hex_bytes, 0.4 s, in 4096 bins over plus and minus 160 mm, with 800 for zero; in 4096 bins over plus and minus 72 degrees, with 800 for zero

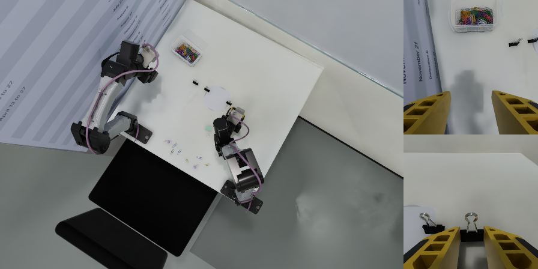R 176 1172 263, 49 38 79, 86 -4 -51, 28. L -222 1025 416, 32 87 37, 76 0 -64, 49. Camera 1213, 0 99 13, 100 0 0

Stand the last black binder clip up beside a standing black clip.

65985187E7DF7C17DBC09800800800800800800790
